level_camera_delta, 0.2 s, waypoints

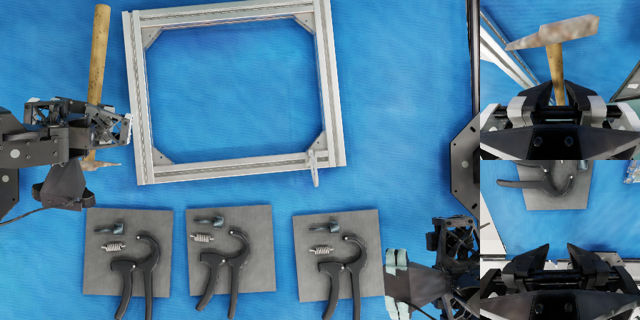R 306 735 -135, 0 100 1, -8 -1 100, 37. L -239 779 97, -6 95 30, -98 -11 16, 22. Camera 836, 1 100 3, 100 -1 0

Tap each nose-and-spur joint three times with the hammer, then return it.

R500500500499499501499 L483532499494498512478
